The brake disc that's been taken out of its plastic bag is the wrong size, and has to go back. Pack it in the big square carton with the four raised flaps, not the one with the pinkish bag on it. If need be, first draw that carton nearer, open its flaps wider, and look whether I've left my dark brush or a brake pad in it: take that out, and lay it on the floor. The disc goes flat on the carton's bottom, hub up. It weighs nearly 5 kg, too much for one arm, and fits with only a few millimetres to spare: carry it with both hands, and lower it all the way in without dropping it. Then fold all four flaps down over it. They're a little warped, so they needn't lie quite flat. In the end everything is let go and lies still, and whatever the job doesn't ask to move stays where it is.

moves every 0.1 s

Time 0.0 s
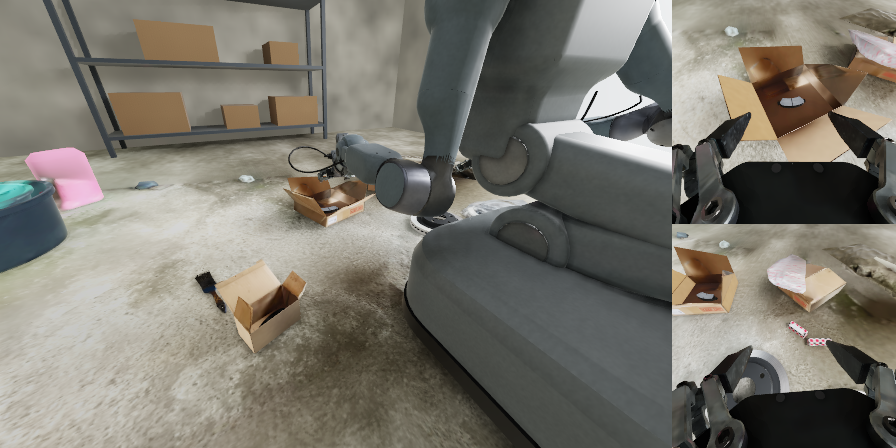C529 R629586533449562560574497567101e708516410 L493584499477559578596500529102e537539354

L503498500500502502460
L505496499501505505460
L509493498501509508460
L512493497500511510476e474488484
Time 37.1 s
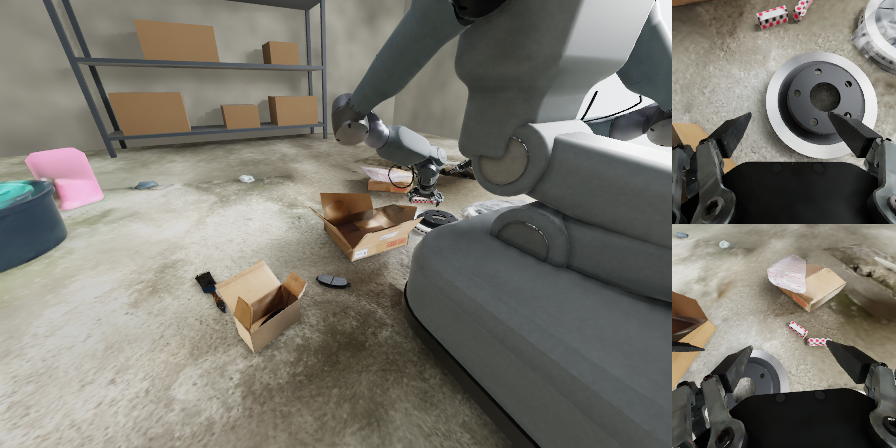C529 R629586533449562560574497567101e708516410 L595615501522582553592500462101e507517419

hold
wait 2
R500502498500497499500
R500503496500493498500
R502507494500488497500
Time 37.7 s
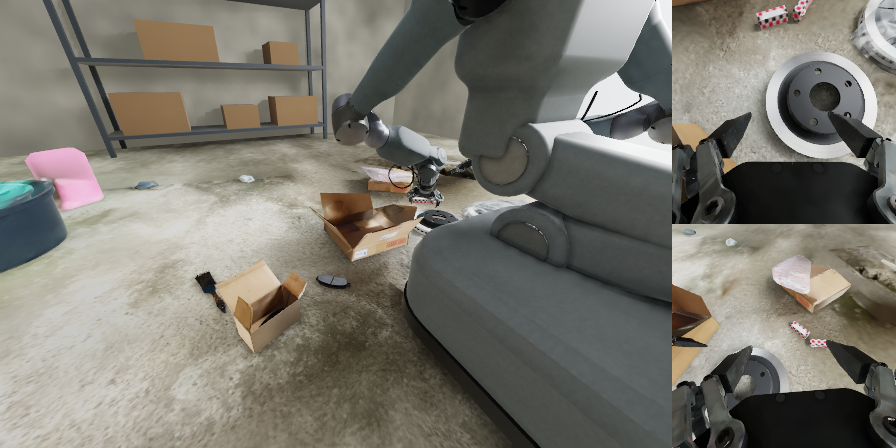C529 R629586532447562558571496570101e710515412 L595615501522582553592500462101e507517419

R503510491500486496500
R505512490500484495500
R504512489500482495500
R505512491500482494500
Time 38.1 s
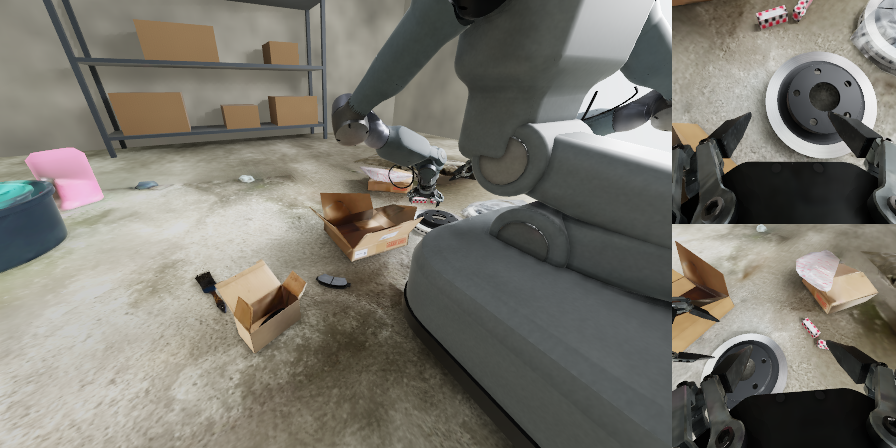C529 R629590528437565542549491587101e717508422 L595615501522582553592500462101e507517419

R504512491500482494500
R503511490500482495500
R504512490500482495500
R504512491500482495500
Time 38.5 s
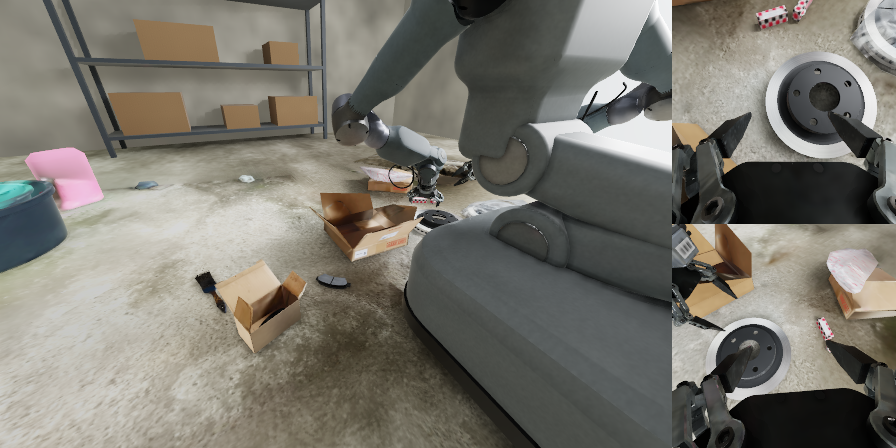C529 R630594523433570525524488596101e720503432 L595615501522582553592500462101e507517419

R504511491501482495500
R504511491501482495500
R504511491500482495500
R504510492500482495500
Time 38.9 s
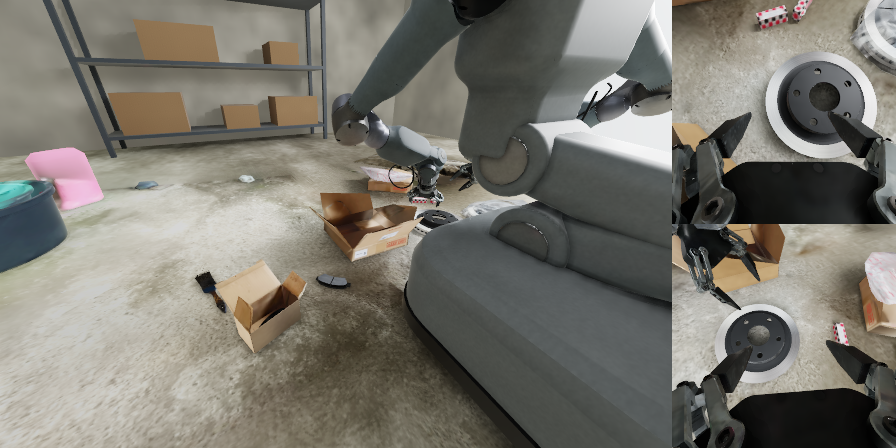C529 R631598518433574507496487599101e719501442 L595615501522582553592500462101e507517419

R504510492500482495500
R504510492500482495500
R503510492501482495500
R503510492501482495500
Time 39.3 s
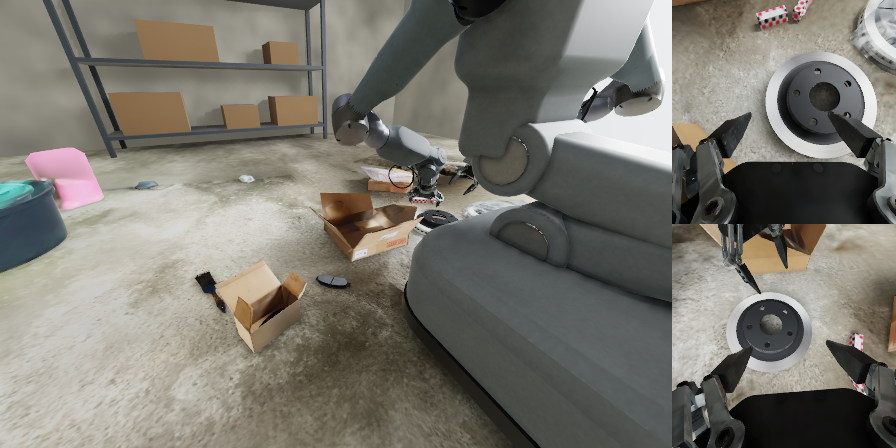C529 R632602514439579490469487594101e715503450 L595615501522582553592500462101e507517419

R503510492500482495500
R502510492500482495500
R501509491501482496500
R501509491501482496500
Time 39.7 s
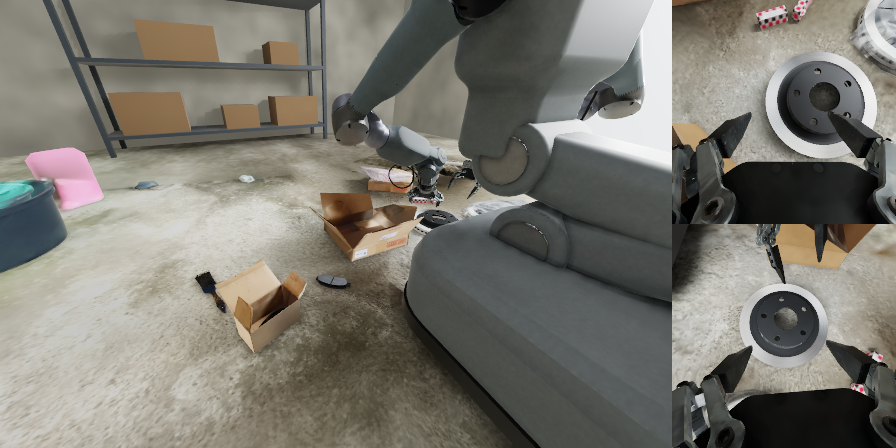C529 R634606510450583476444489582101e711505457 L595615501522582553592500462101e507517419

R501510491500482495500
R501510491500482495500
R501509491500482496500e487500520
R501509491500482496500e489497521
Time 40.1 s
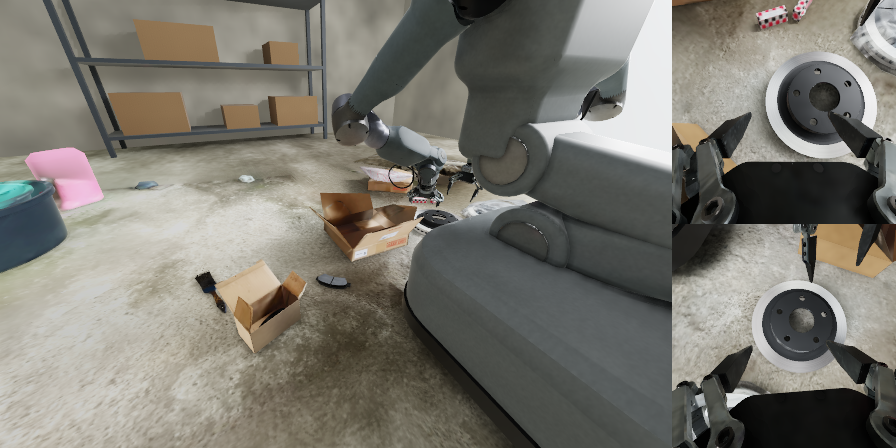C529 R634610506463586465424493564101e705507463 L595615501522582553592500462101e507517419

R504508493500484495500
R502506495500489497500
R500505495500491498500
R501506495500490497500e495492515
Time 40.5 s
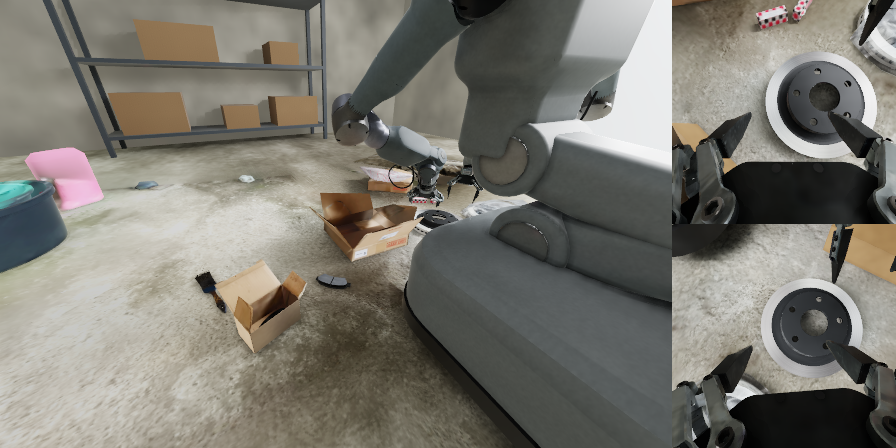C529 R636612504472587460415497552101e702508467 L595615501522582553592500462101e507517419

R500505495500490498500e495490518
R503503497501494498500
R504503498501495498500
R502503496500492498500
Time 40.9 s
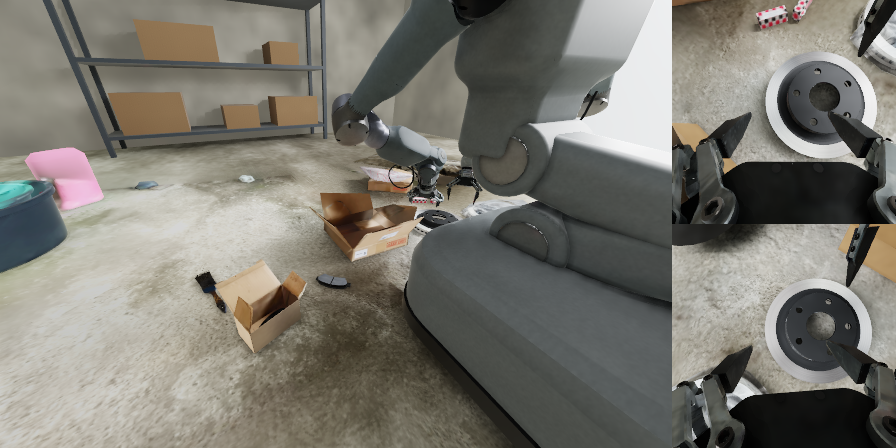C529 R636614502480588458409499541101e701505472 L596615501522582553592500462101e507517419

R499502497500495499500e496495510
R498501499e499493508
R503500501
hold
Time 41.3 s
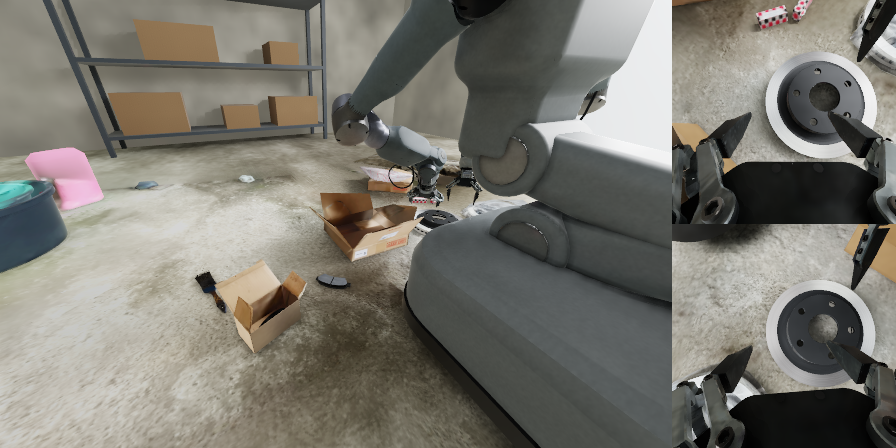C529 R636615501482588457408500539101e700504474 L596615501522582553592500462101e507517419

hold
hold
R499505498 L501504503
R498509496 L502509506
R498512493 L501512507
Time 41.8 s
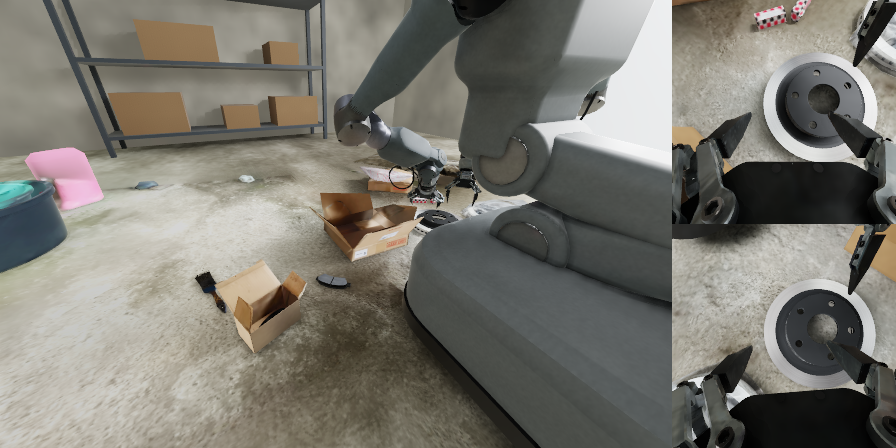C529 R635616501481589458408499539101e699504473 L597616502522582553592500461101e509518420

R499512492e497498505 L499511506
R499510494e497496507 L500509505
R502506498 L500506504
R502505499 L499506504
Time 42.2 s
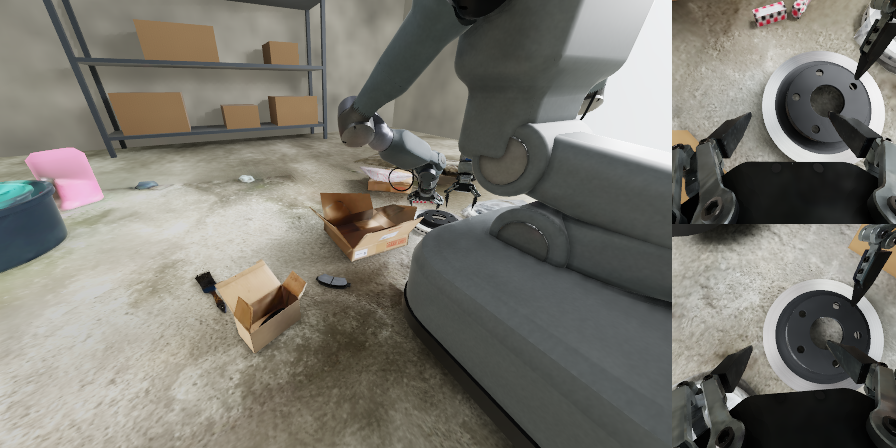C529 R635620499481588457408499539101e698504475 L597619504522582553592500462101e511519421

R501507498 L499507504
R499508496 L500508504
R500507495e497499504 L500507503
R501504496e498497505 L498504502
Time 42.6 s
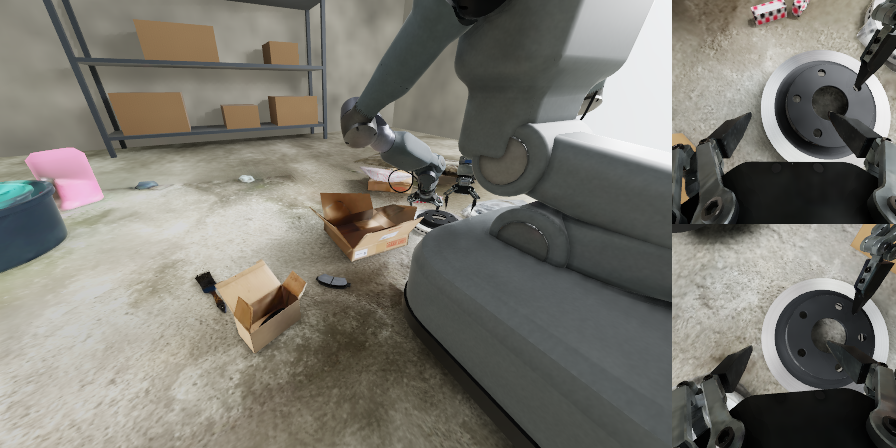C529 R634622497481588457408499539101e698504475 L598622506522582553592500462101e513519422

R502502500 L498502501
R502500501 Le500503496
Le500503496
L498501500
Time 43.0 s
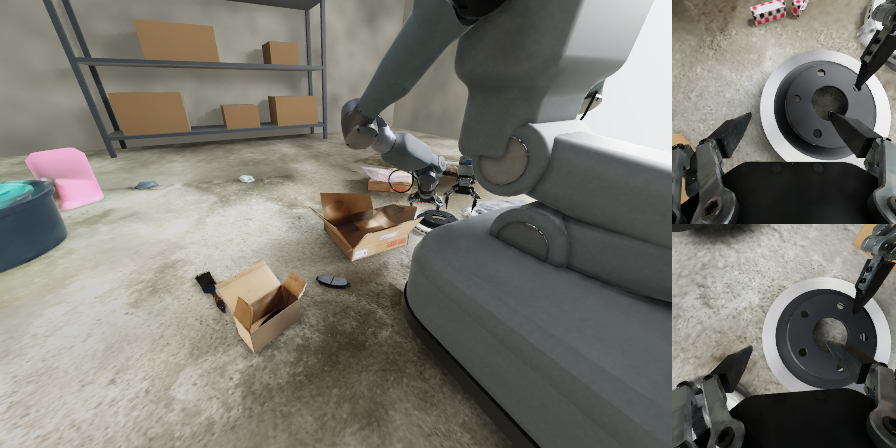C529 R634622497482588457408500539101e698504476 L598622506522582553592500461101e514520421

L497501501
L497501501
L498500500
hold
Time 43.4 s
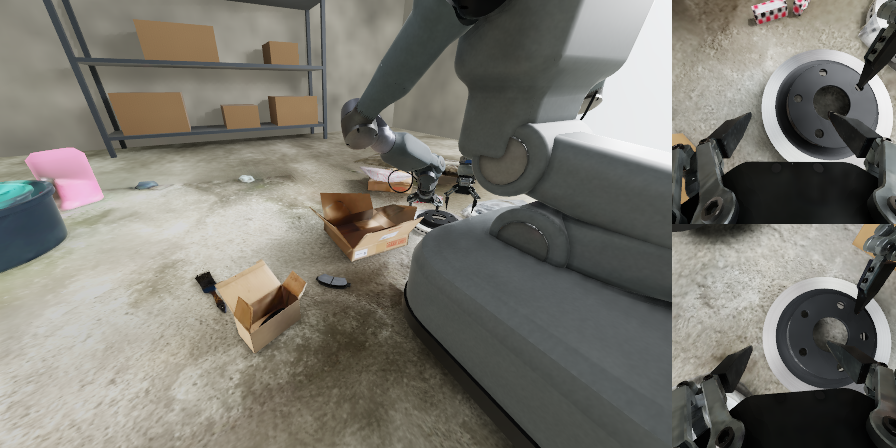C529 R634622497482589457408500539101e698504476 L598622506522582553592500462101e514520421

hold
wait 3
R499507497 L501506504
R499514495 L502512508
R498518491 L504515510
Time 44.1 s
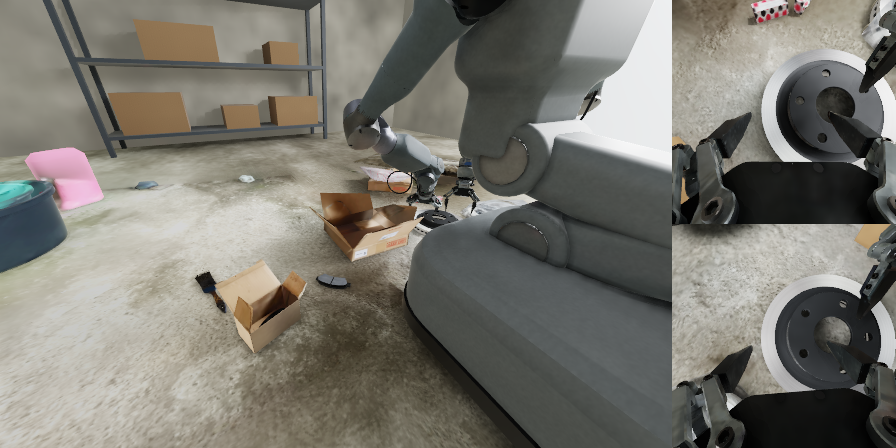C529 R634625497482589458408499539101e697505475 L598625508522582553592500462101e516520422

R499518490 L504516510
R499516491 L503515509
R499514492 L502513509
R500511493 L501511507e511507498
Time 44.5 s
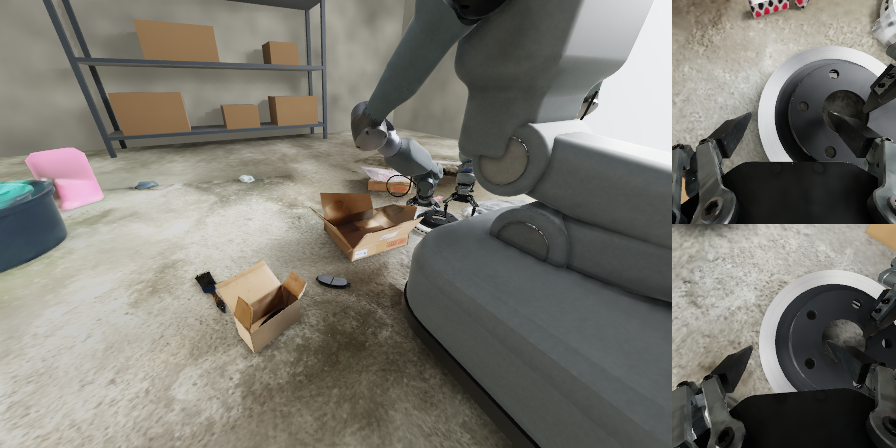C529 R633631494482589458408499539101e695508474 L599630511522582553592500462101e521522424

R501509493 L501510507e510507497
R502509493 L499509505
R501508494e497500503 L499506506
R500508494e496499504 L499505506
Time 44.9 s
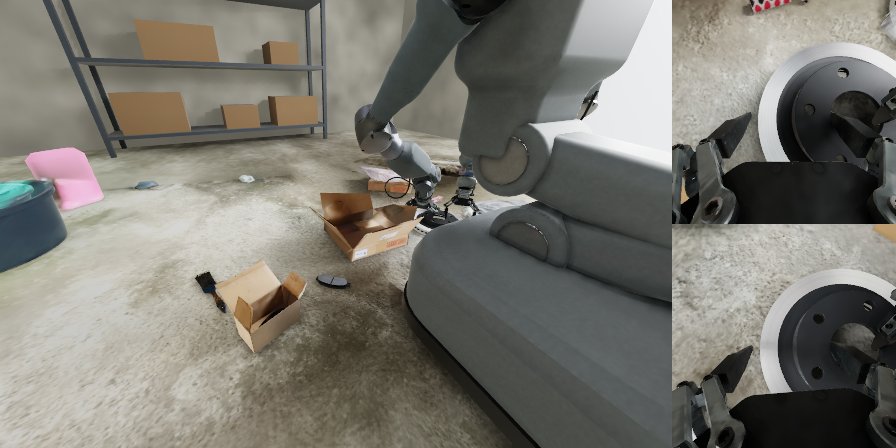C529 R634634491481588457408499539101e694509474 L599633513522582553592500462101e524523424

R500508497 L501505506
R500508498 L501506506
R498508497 L501507505
R498508497 L502507504e509506497
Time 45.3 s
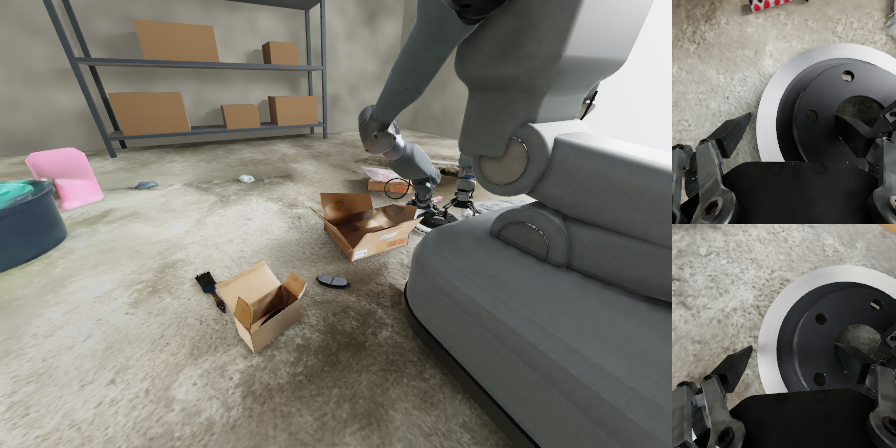C529 R633636491482589457408499539101e693509475 L600635515522582553592500462101e526524424

R497508496 L503507503e510506496
R498505497 L502505501
R498505497 L502504502
R499505498 L504504504
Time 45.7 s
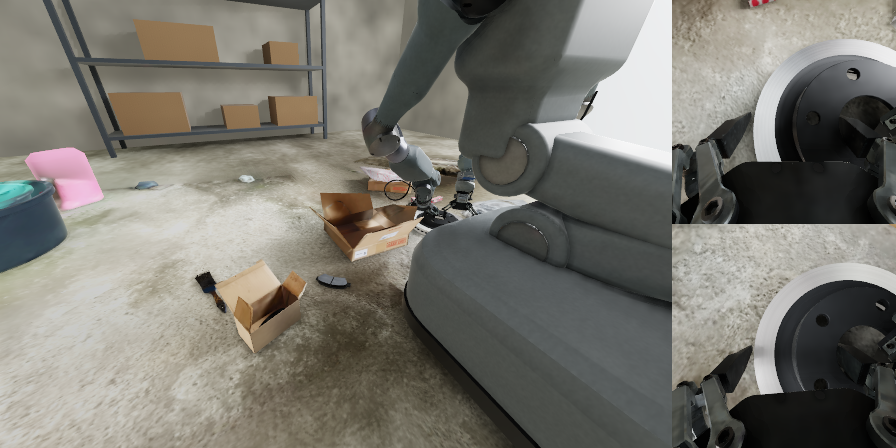C529 R632638490482589457408500539101e692510475 L600637516522582553592500462101e529525424

R499504497e496498505 L503503503
R500502498e497497506 L503503502
L503504502
L503502502
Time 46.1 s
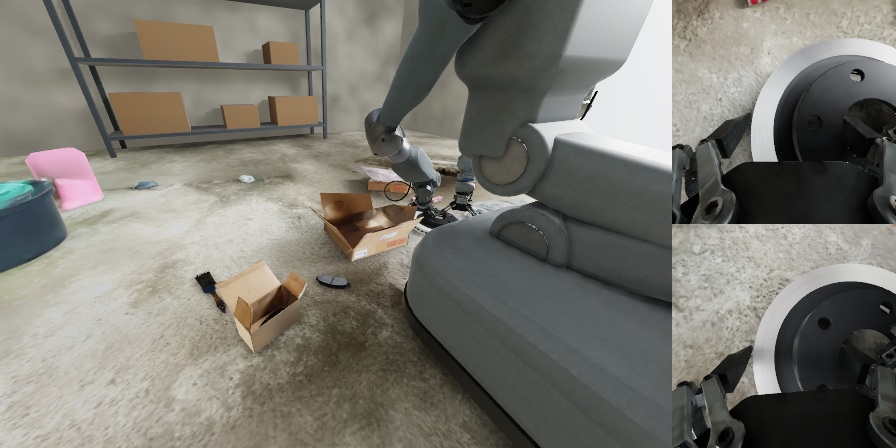C529 R632639489482588457408500539101e691510476 L601638517522582553593500462101e531526424

L502501501
Le502503497
L502500500
L502500499
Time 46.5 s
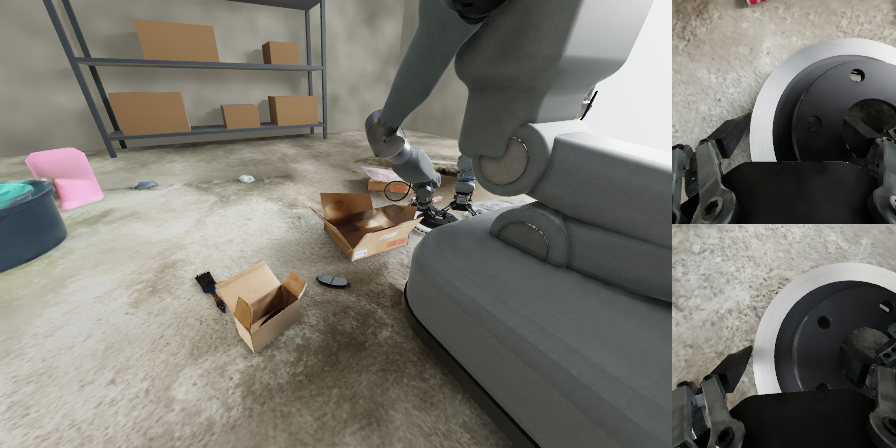C529 R632639490482588457408500539101e691510476 L601639517522582553592500462101e531526424

L501499500
hold
hold
R500500500500500500460 L500500501500500500460
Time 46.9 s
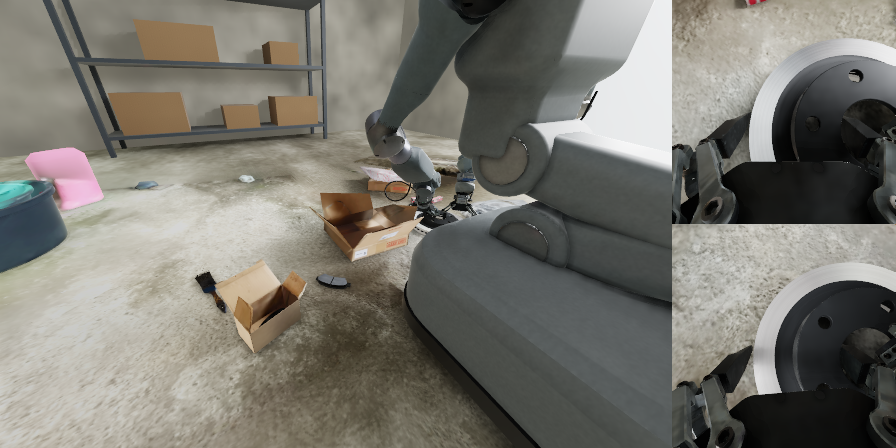C529 R632639490481588457408500539097e691510476 L601639517522582553592500462098e531526424

R500500500500500500460 L500500500500500500460
R501501499499499500460 L500500500500500500460
R501501499499499500460 L500500500500500500460
R502501499500500499460 L500500500500500500460
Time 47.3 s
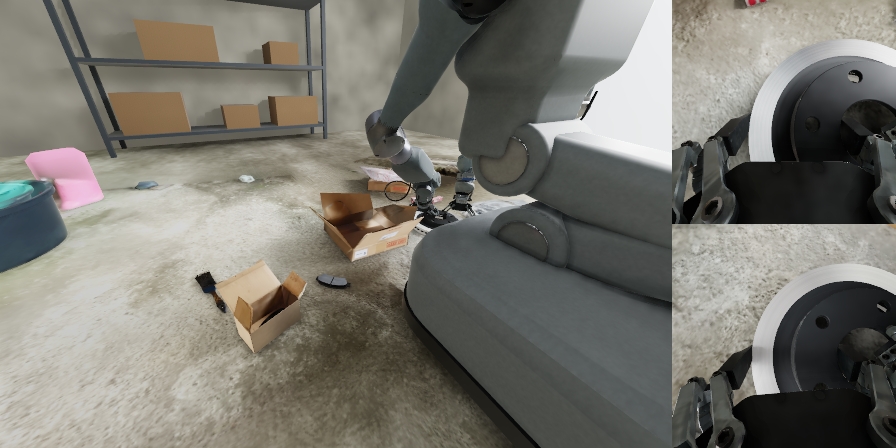C529 R632639490481588457408499539094e691510476 L602639517522582553592500462094e532526424

hold
hold
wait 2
R498500499 L499499500
R496499499 L499498500
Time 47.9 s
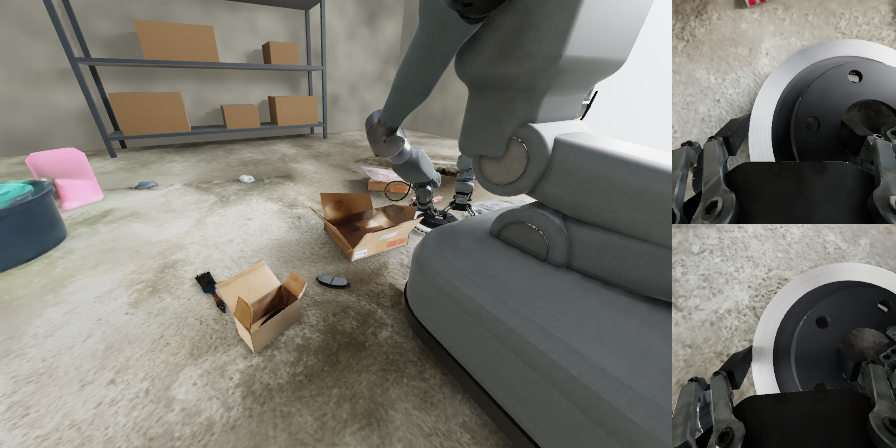C529 R632639490482588457408500539093e691510476 L602639517522582553592500462094e531526424

R494498499 L499497501
R492498498500500501490 L500496501
R492498499 L500496501
R493498499 L500496502
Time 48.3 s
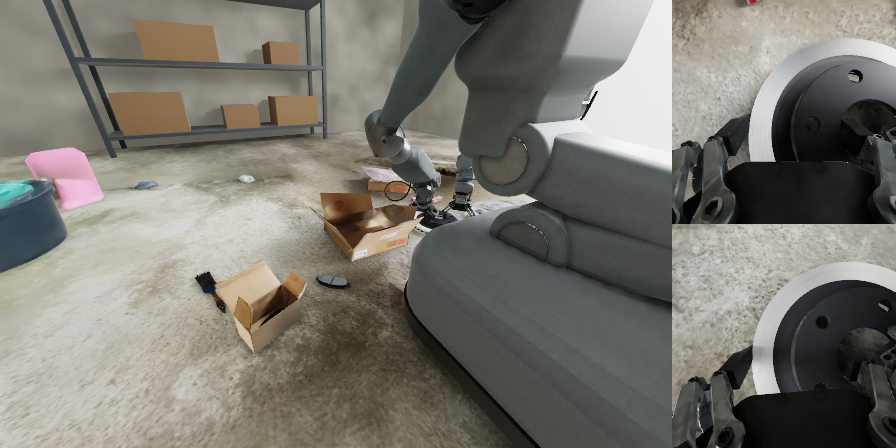C529 R631639489483589457408501539093e691510476 L601639516521582553592500462094e531526423

R493498500 L501496503
R493498500 L501496503
R493498500 L501496503
R493498500 L501496503
R494498500 L501496503
R494498500 L501496503
R492497500 L501494503501501499490
R490497499 L501492504
R489496500 L501491504
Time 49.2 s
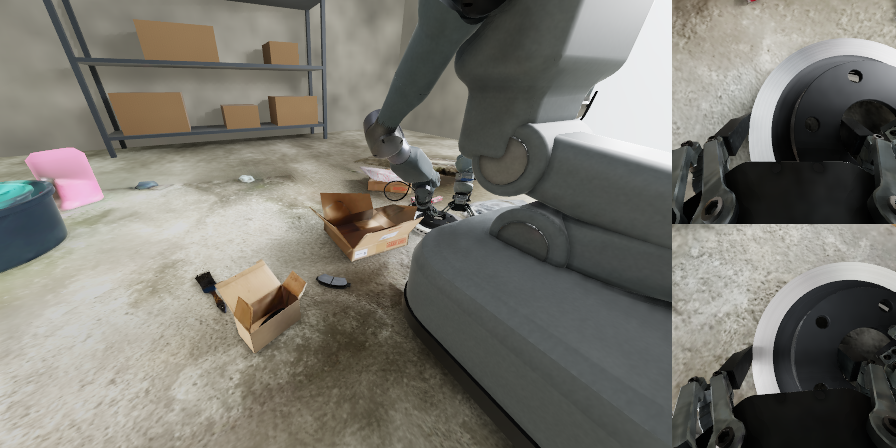C529 R630639489483589457408501539093e690510476 L600638516522582552592500461094e530526423

R489495500 L503489506502500498490
R491495501 L504489507
R493496503 L506490508
R494496503 L507490508
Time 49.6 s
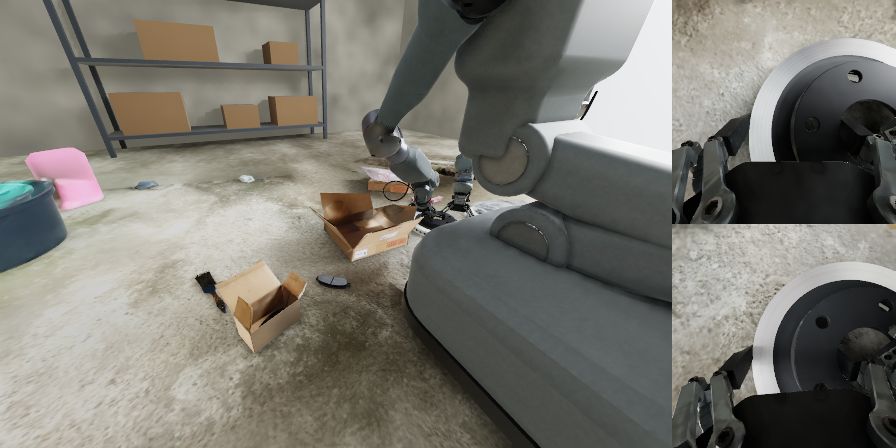C529 R629639488483589457408501539093e690510476 L599638515522583552592500461094e529526423

R494496503 L507490508
R494496503 L507490508
R494496503 L507490508
R494496503 L507490508
R494496503 L506491508
R494496503 L506491507
R495497502 L506492507
R495497501 L506493506
R496498501 L506494505
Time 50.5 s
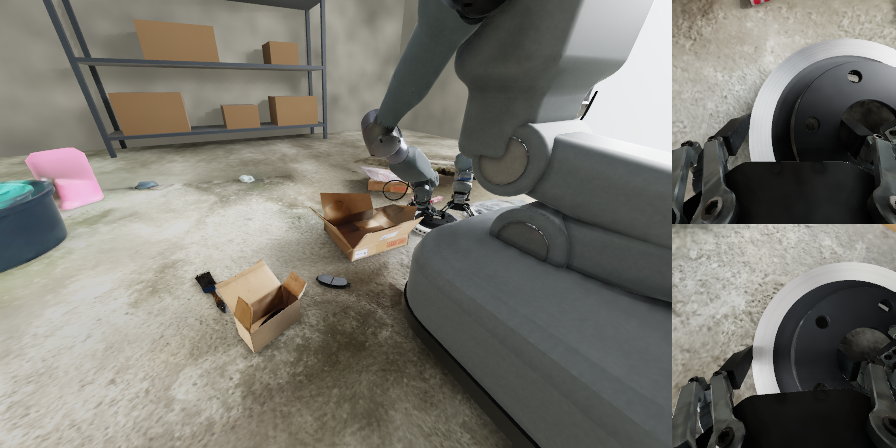C529 R629638489483589457408501539093e690510476 L599637516522582553592500462094e529526423

R496499500 L506495503
R496499499 L506496503
R496500498 L506496502
R496500498 L506496502
R497498499 L506494502
R497496499 L505493502
R497495499 L505492501
